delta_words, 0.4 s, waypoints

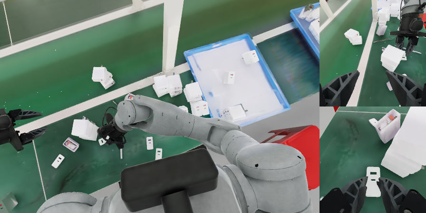R -223 792 111, -58 77 -26, -42 0 91, 23. L -417 647 151, 56 70 43, 55 8 -83, 51. Camera 823, 0 95 31, 100 0 0

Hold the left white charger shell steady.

R tipaway 0 close 5 L right 19 down 39 away 19 cw 24 tipleft 16 close 1
